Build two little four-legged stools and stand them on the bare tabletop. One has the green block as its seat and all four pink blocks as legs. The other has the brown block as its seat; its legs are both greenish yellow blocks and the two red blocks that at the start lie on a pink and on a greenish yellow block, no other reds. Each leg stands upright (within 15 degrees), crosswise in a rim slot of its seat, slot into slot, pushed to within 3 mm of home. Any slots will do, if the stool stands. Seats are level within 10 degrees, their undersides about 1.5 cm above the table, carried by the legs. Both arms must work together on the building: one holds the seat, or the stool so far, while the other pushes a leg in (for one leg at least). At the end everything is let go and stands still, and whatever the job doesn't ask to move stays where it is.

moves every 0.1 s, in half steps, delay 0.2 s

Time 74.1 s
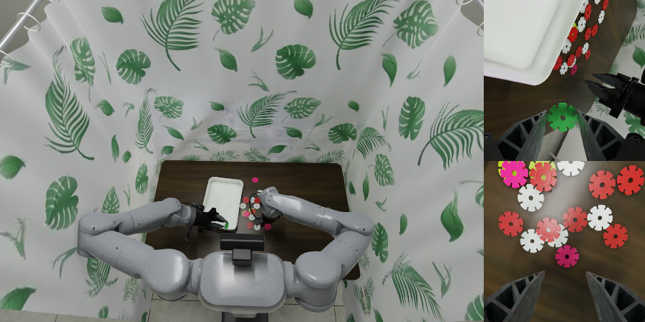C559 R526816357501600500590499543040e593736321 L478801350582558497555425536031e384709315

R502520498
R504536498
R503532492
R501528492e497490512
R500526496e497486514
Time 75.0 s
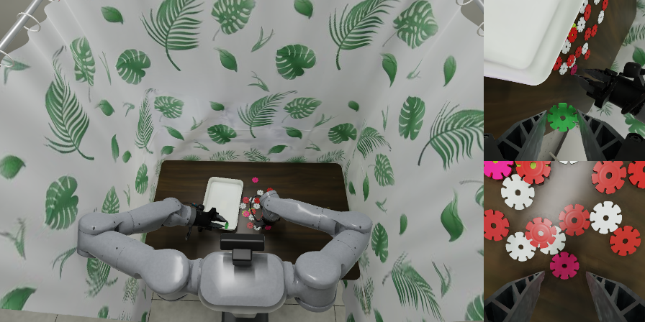C559 R527825358501600501590499543040e592735322 L478801351582558497555425536031e384709315

R498512496e497484514
R502506504
R500504504
R500506500
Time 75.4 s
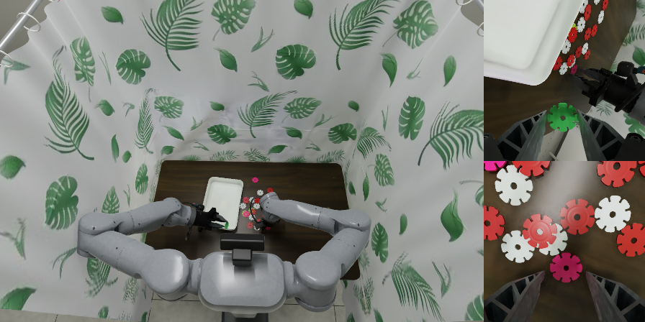C559 R527827357501600500590499543040e592734323 L478801351582558497555425536031e384709315

R498506500
R500506498e497486512
R500506496e497482514
hold
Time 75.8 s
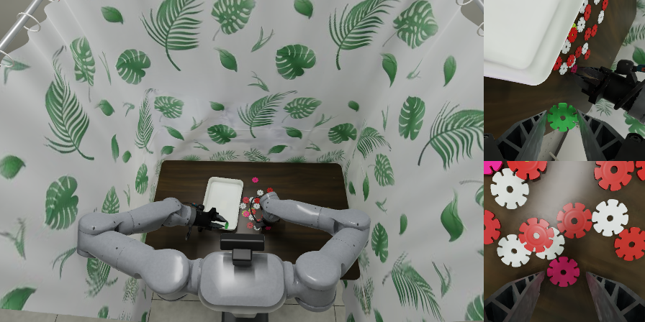C559 R527828357501600500590499543040e592734324 L478801351582558497555425536031e384709315

hold
hold
hold
R500502500500500500483
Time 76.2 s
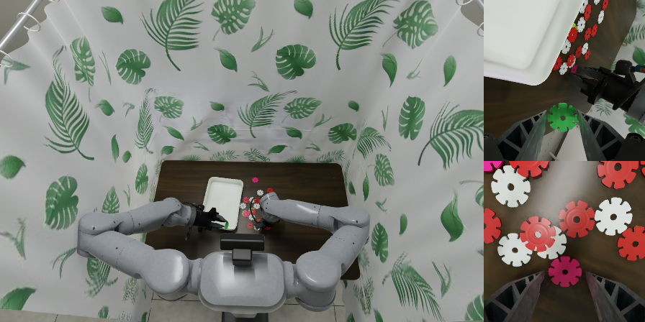C559 R527828357501600500590499544040e591732325 L478801351582558497555425536031e384709315

R500504500500500500483
R500504496500500500491
R500502496500500500494
R500500496498500500494
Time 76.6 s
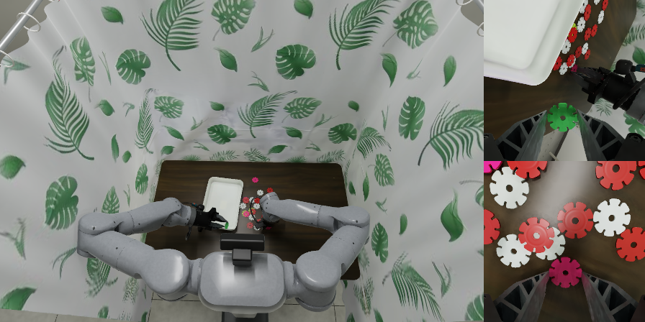C559 R527828358501600501590499543031e591732325 L478801351582558497555425536031e384709315

R500502496498500500494
R500502496500500500504
hold
R500502496
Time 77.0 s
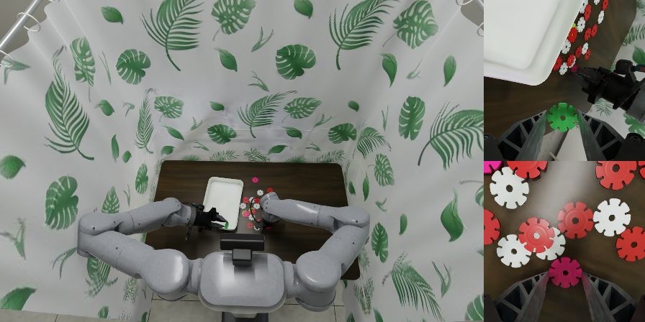C559 R527828358501600501590499543031e591732325 L478801351582558497555425536031e384709315

R500502496498500500490
R500502496498500500504
R500500496
R500500496
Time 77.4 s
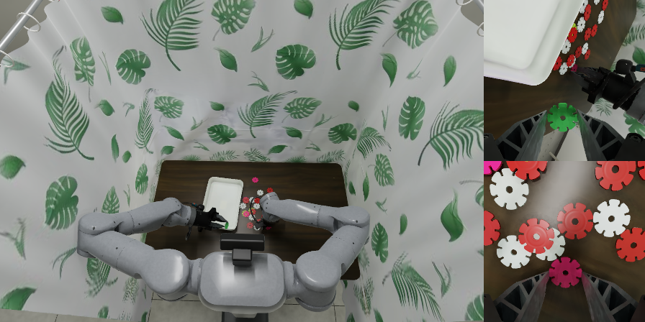C559 R527828358501600501590499543031e591732325 L478801351582558497555425536031e384709315

hold
hold
R500490498
R500480498
R488442501503502510490
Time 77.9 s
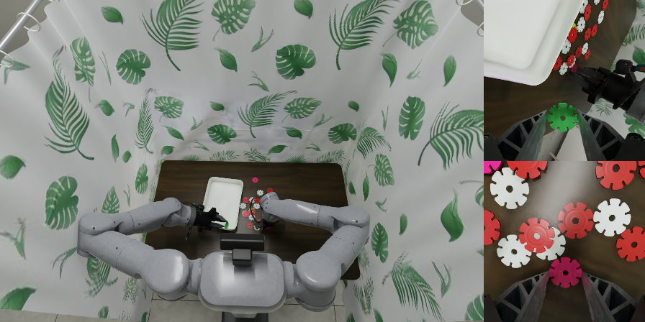C559 R527828357501600500590500543031e592732325 L478801351582558497555425536031e384709315

R474408498504504520504
R451412488506504526500
R432430478507506530500
R429448470502504528500
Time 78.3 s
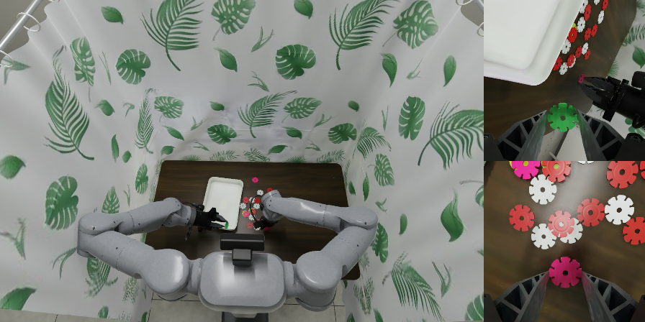C559 R522817354491600499591509542031e596728323 L478801351582558497555425536031e384709315

R439460473502504524500
R444464475502504522500
R446464475502502522500
R444462475502502522500
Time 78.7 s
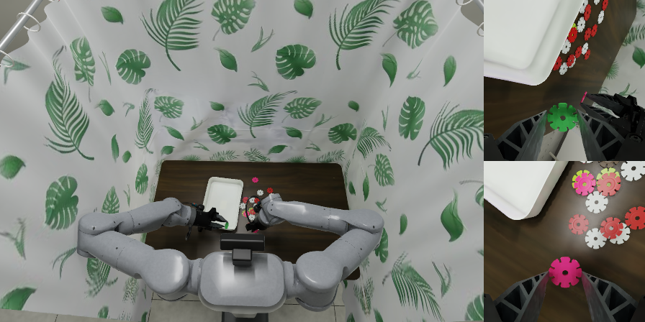C559 R508807347473596501589525539031e598727320 L478801351582558497555425536031e384709315

R446464475502504522500
R442466477502504522500
R442468477502502522500
R444470481502502520500
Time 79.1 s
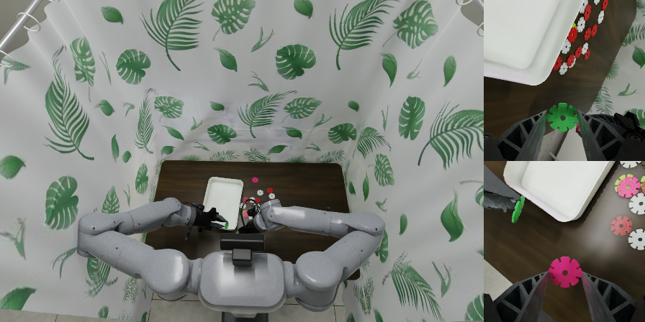C559 R497801341458591502585539537031e599729319 L478801351582558497555425536031e384709315

R463480487501502514500
R468496503503500508500
R469506513503500506500
R469506515e479526508
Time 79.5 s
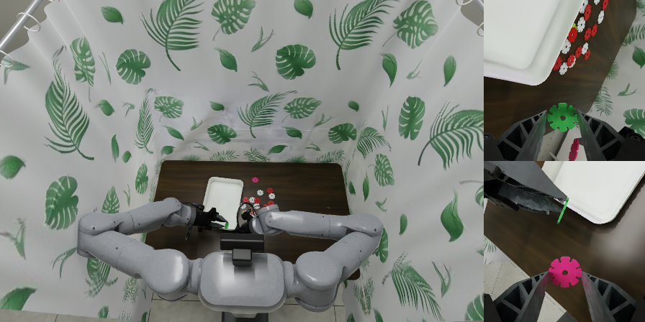C559 R488797337448585502580548536031e598731318 L478801351582558497555425536031e384709315

R475506512e482522506
R477502510500502504500
R481502510
R485502511
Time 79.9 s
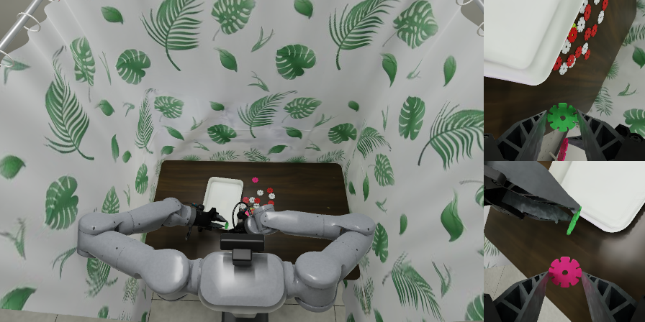C559 R483798339446584502579550535031e594735320 L478801351582558497555425536031e384709315

R485500511502500504490
R485500511502500504504
R489502509
R493498507
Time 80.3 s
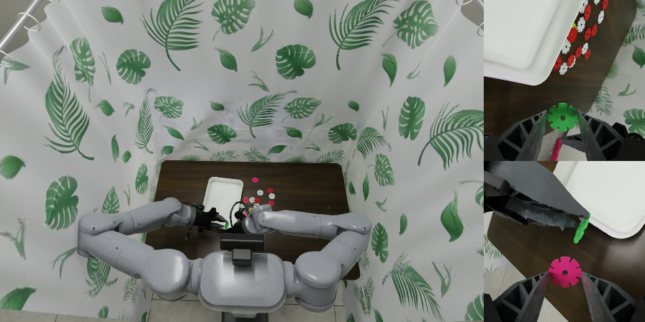C559 R480799340444583502578552535031e592737321 L478801351582558497555425536031e384709315

R497498506
R497498506
R499496506
R499496506
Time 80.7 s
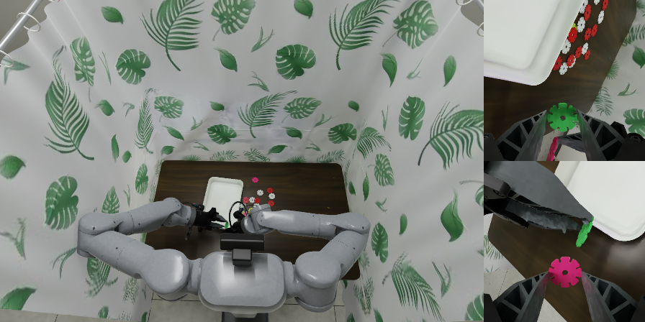C559 R479800340444583502578552535031e591737321 L478801351582558497555425536031e384709315

R499496506
R499496506
R498496504
R500498504
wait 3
R499504506
R497508512498500504500
R499508512498502502490
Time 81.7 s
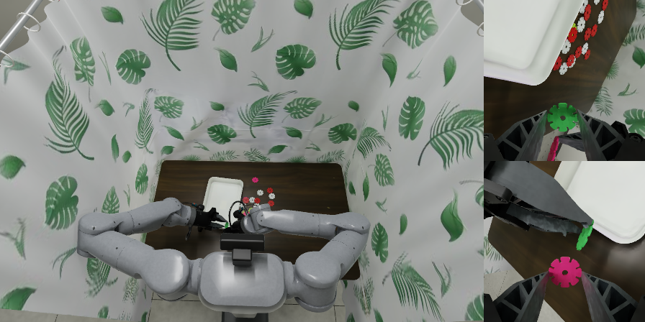C559 R478800341444583503578552535031e591737322 L478801351582558497555425536031e384709315

R503506506500502500504
R500504502
R500504502
R503504506
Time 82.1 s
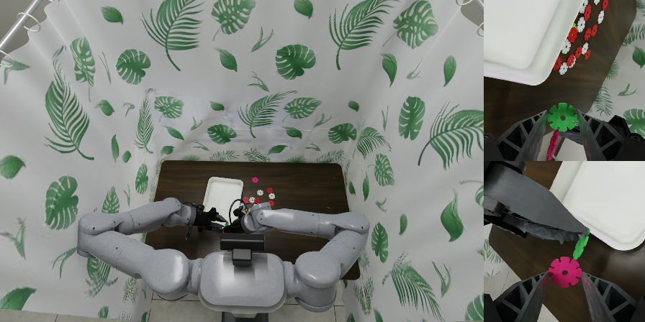C559 R478800343442582503577553535030e591738322 L478801351582558497555425536031e384709315

R503502508
R501502510
R501500514
R501500514
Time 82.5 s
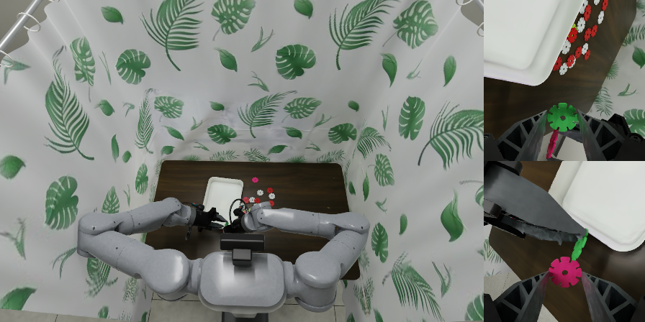C559 R478801344442582503577553535031e591738322 L478801351582558497555425536031e384709315

R501500516
R501500514
R501500512
R501500510 L502500496
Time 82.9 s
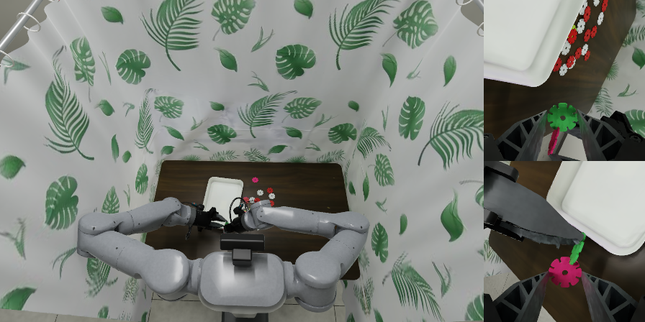C559 R478801345442582502577554535031e591737322 L478801351581558497555425536031e384709315

R501500508
R501500506
hold
hold
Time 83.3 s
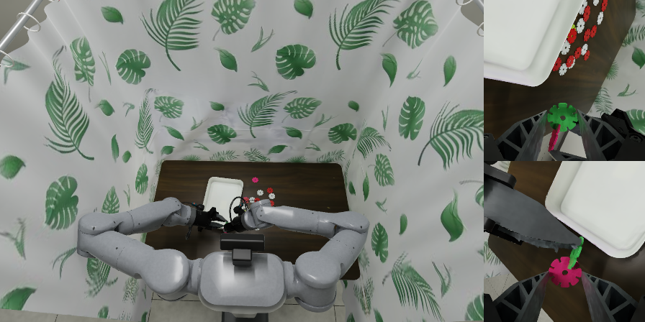C559 R478801346442582503577553535031e591737322 L478801351582558497555424536031e384709315

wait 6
R502500498
R501500494
R499500494 L500500498500500500514
R499500494 L500500498500500502507
R499502492
R499502490 L497498512
R499502488 L497498510
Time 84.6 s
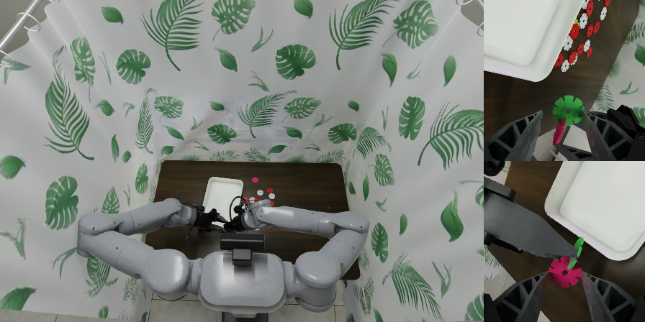C559 R478800347442582504577553535031e591737322 L478801349581558496556425536039e384709315

R499502488 L499498506
R499502488 L500498504
R501502490 L502500502496496500500
R501502494 L506504499490492499500
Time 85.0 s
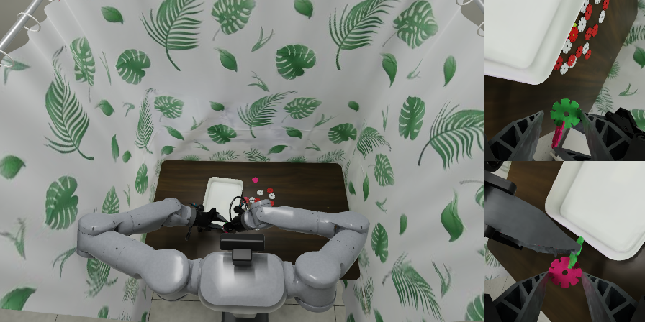C559 R478800346442582504577553535031e591737322 L478801350581558497555425536037e384709315

L504504498492496499500
L500506496
L500504498500502502487
R500500500500500500490 L502502496500500502487
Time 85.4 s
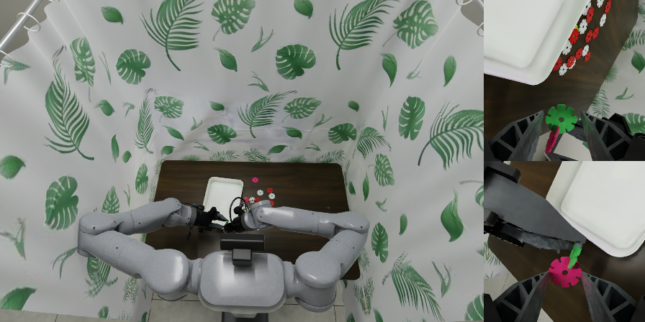C559 R478801345442582503577553535031e591737322 L479801351582558498553426541037e384709315

R500500500500500500504 L502500496500500500493
L500500496500500498494
L500500498500502500494
L502500498500502500494
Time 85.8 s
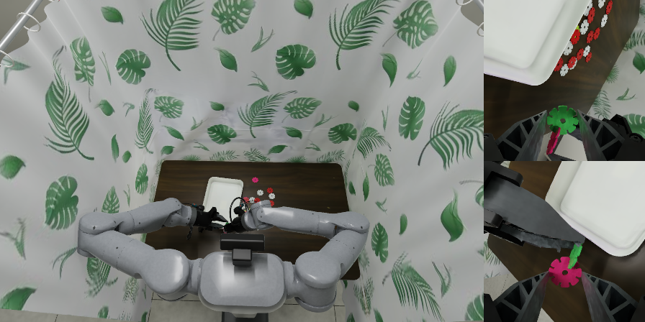C559 R478801345442582503577553535031e591737322 L479801351581558498554426541031e384709315

R500500502500500500514 L502500498500500500504
R500500502500500500510
hold
hold
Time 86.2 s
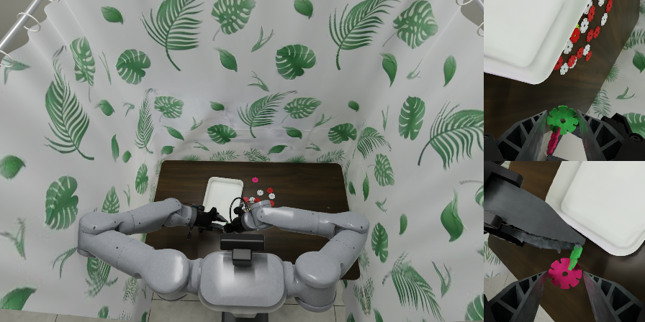C559 R478801345442582503577553535038e591737322 L479801350582558497554426541031e384709315

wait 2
R504492498
R510484495
R535478487503500494500
R556476479509498489500
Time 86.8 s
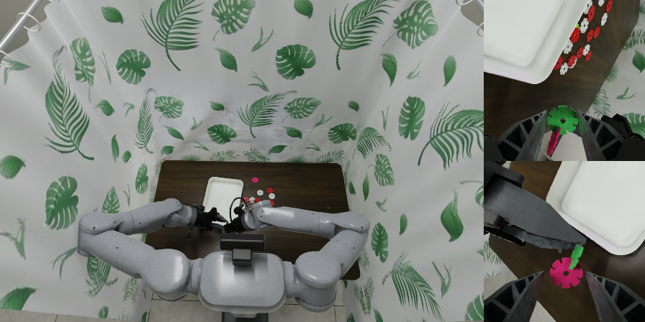C559 R479800345442582503577554535041e592737322 L479801350582558497554426541031e384709315

R550480480509498489500
R540500519507500489500 L500500500518514500500
R531514552507500489500 L500500500536526499500
R528520570509500489500 L500498502538528499500
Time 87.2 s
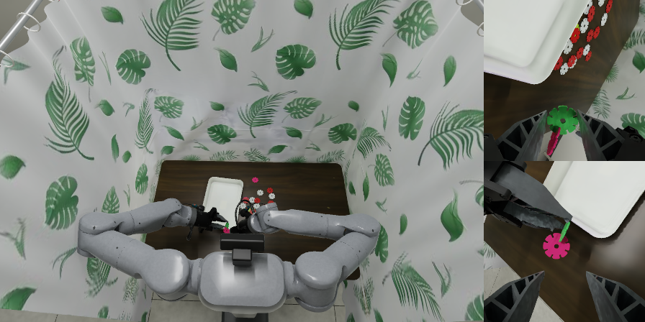C559 R487796342447585506580547538041e597733319 L479801350581558497555425538031e384709315

R522518570509498491500e489508509 L500500502538528499500
R522520570507500489500e485510509 L500498504540528499500
R520522565505500490500 L502498500540528499500
R520522565507498489500 L502498500540528497500
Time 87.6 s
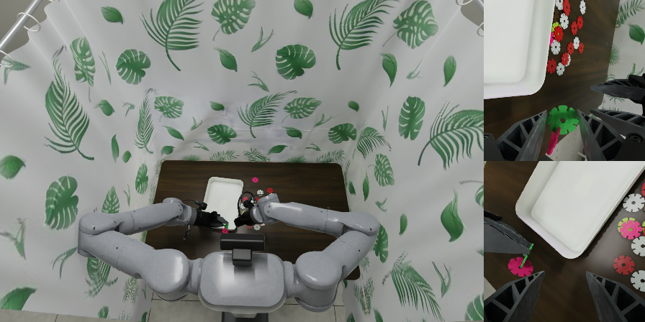C559 R493800355454588510582538542041e596732321 L479801350581558497558419503031e384710315

R520518571509500489500 L502498500538528497500
R520518569509500489500 L500500502538528499500e497510492
R520520567509498489500 L502498502522516500500e497510492
R522522566507498489500
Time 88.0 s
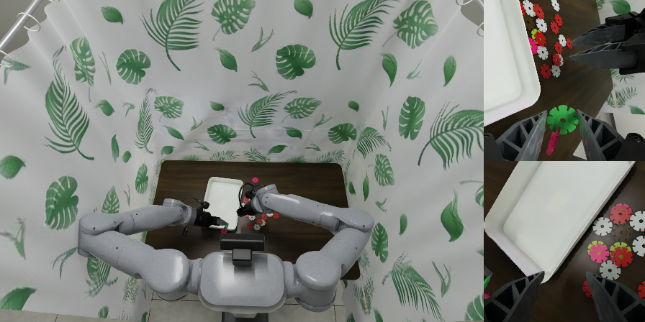C559 R497804368461591514585530544041e592733324 L478801350581558497554423466031e384710315

R522520566507500489500
R522520566507500489500
R520520567507498489500
R520520567509498489500
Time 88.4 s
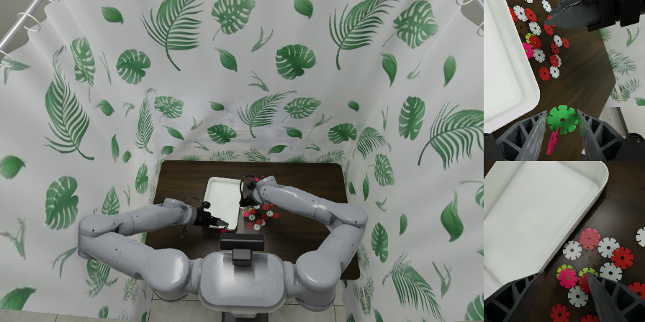C559 R502809382468593519586521546041e588733328 L479801351581558497552425460031e384711314

R520520567509498489500
R520522567507498489500e469482531
R520520567507500489500e467478533
R522516570509498487500
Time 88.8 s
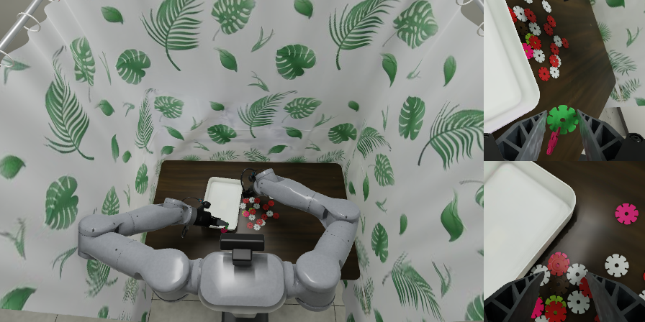C559 R506813395474594524587512548041e582732333 L479801351581558497552425460031e384711314

R522516570509498489500
R519518563507500489500
R511512539505500494500
R507508530
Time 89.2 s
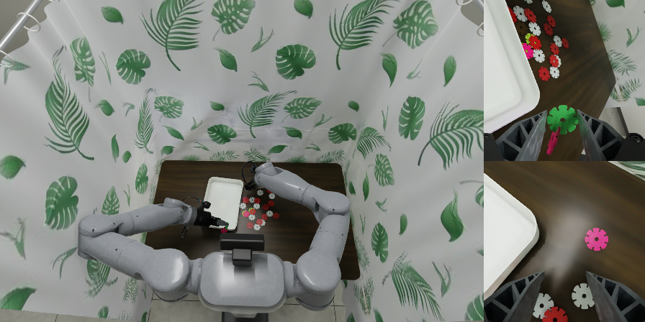C559 R511817409481594528587503549041e575730338 L479801351581558497552425460031e384711314

R511510533e475484516
R513508535e473482518
R511502529
R506502524
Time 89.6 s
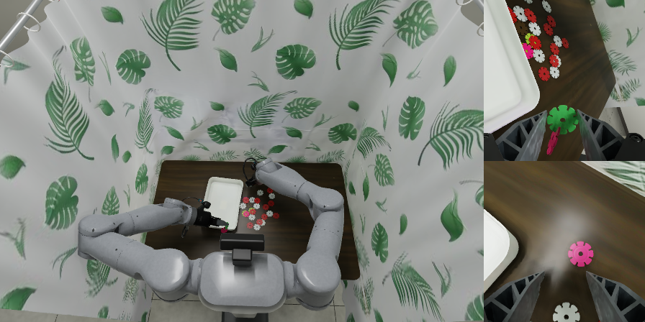C559 R513820415482594529587501549041e571728341 L479801351581558497552425460031e384711314

R506504518
R505504516
R505504514
R505502514
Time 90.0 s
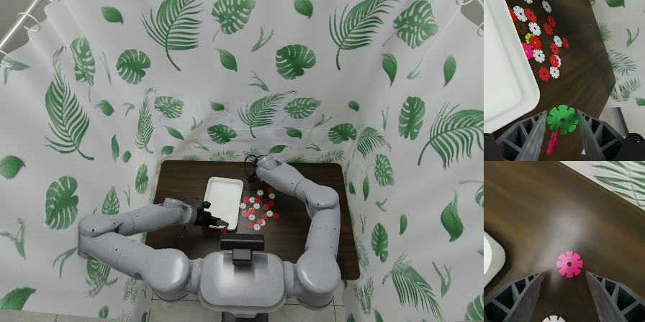C559 R514821420482594530587501550041e567727342 L479801351581558497552425460031e384711314

R503502514e483488510
R503502512e485488509
R503498510
R500498504
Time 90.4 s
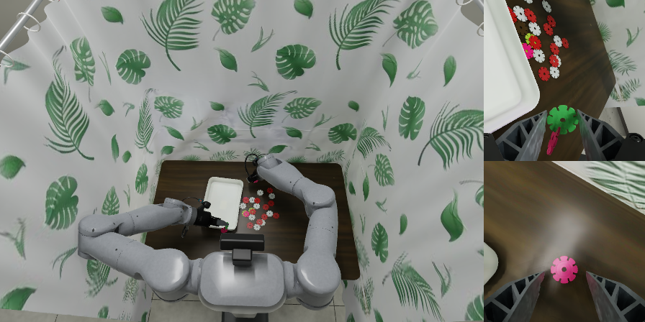C559 R515822422482594530587501549041e565727343 L479801351581558497552425460031e384711314

hold
hold
R500510498502498498500
R499520494
R499524490500498498500
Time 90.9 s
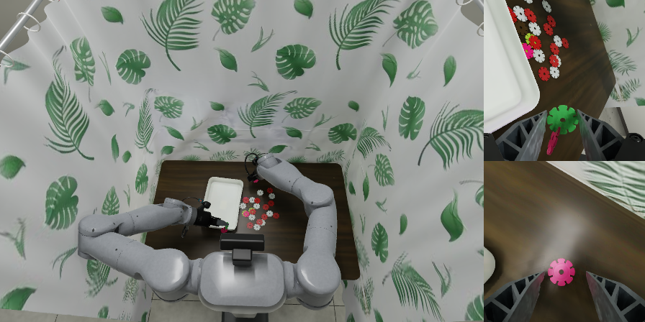C559 R515822423483594530587500550041e564726344 L479801351581558497552425460031e384711314

R499522492
R497518494498498500500
R499516494
R502514496
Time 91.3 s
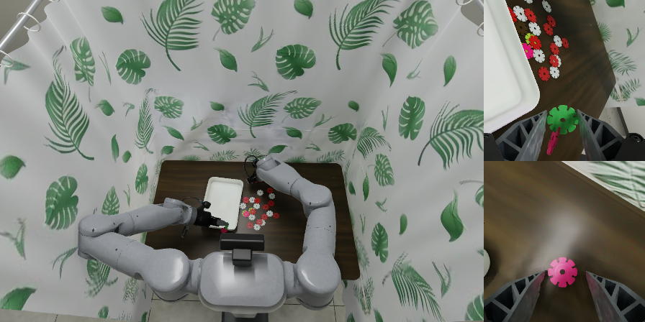C559 R514825422483594530586499551041e563728344 L479801351581558497552425460031e384711314

R500512496
R500510498
R502510498
R502508498
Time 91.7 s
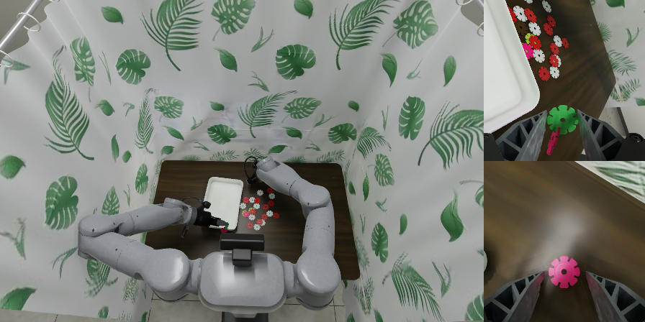C559 R514827421483594530586500551041e562728344 L479801351581558497552425460031e384711314

R500508496
R500508498
R500508498
R500506498
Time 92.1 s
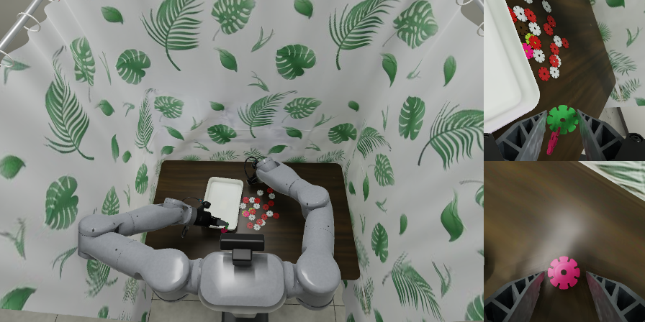C559 R514828421483594530586500551041e561729344 L479801351581558497552425460031e384711314

R500504496
R502504496
R502504498
R504504498
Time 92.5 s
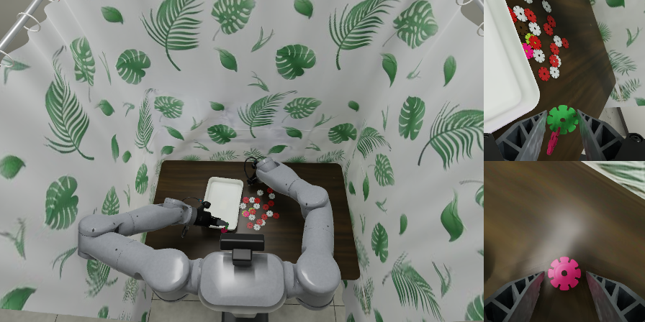C559 R514828421483594530586500551041e561729344 L479801351581558497552425460031e384711314

R502504498
R502504498
R502504498
R502504498
R502504498
R502504498
R502504498
R502504498500500500484
R502504498500500500484
R500502496498500500491
R500502496498500500494
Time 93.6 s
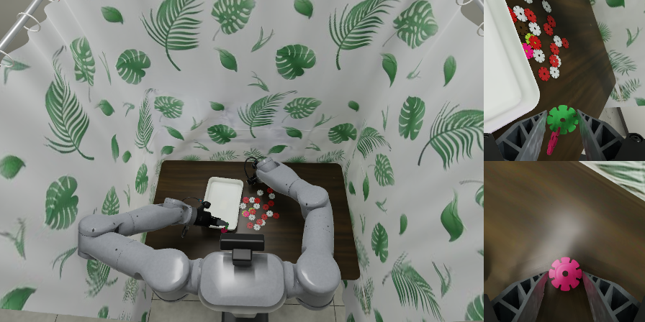C559 R514828422483594530586499551032e561729344 L479801351581558497552425460031e384711314

R500502496500500500494
R500502496500500500494
R500502496498500500504
R500502496
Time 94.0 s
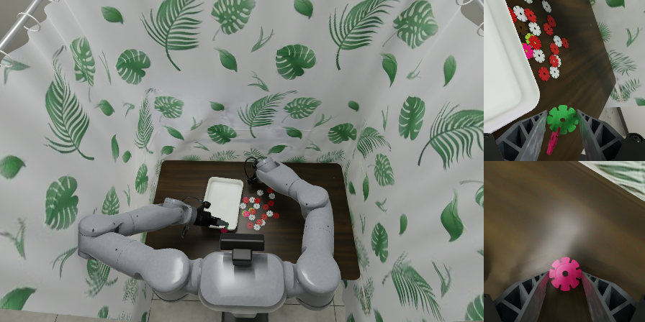C559 R514828422483594531586499551031e561729344 L479801351581558497552425460031e384711314

R500502496500498500490
R500502496500498500504
R500502496
R500502496
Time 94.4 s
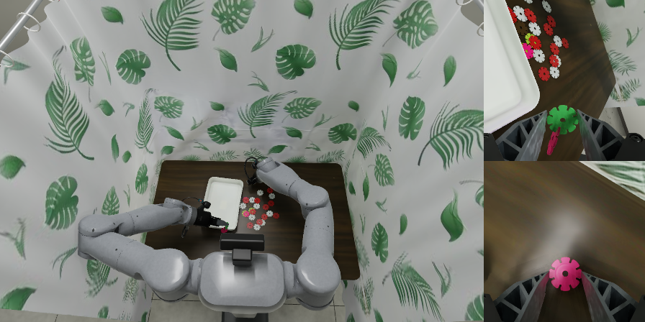C559 R514828422482594530586499551030e561729343 L479801351581558497552425460031e384711314

R500502496
R500502496
R500502496
R500502496
R500502496
R500502496
R500502496
R500492498 L502500526
R500482500500500500500 L503500554
R497456492503502506500 L505500560
R491430487505504510500 L504502552
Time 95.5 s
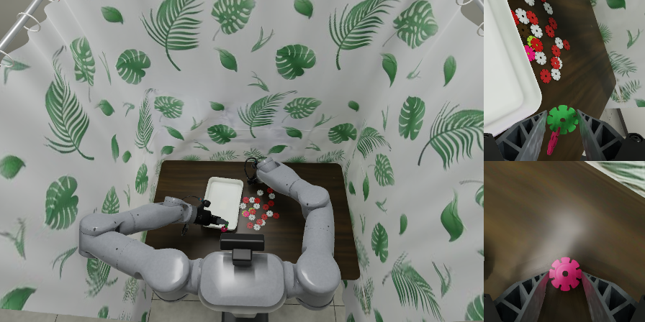C559 R514828420482594529586500552031e563729343 L479801354581558497552425460031e385711316

R493422485503504510500 L504500544
R487438469503504514500 L502500526
R482456453503504516500 L501500510
R479468442501504516500
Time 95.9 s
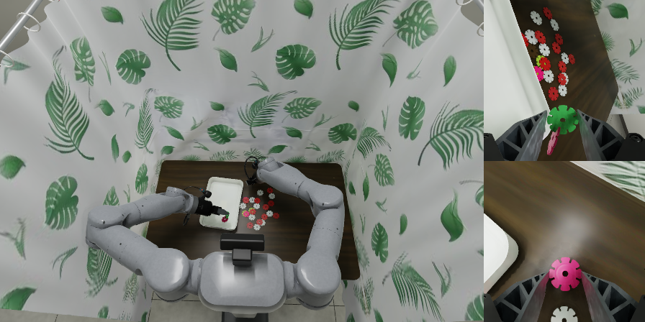C559 R512818415477593530587505550031e572725341 L479801364581558497552425460031e388712322

R487478465503504510500
R487478465503504512500
R480474452503504516500
R479474440501504516500
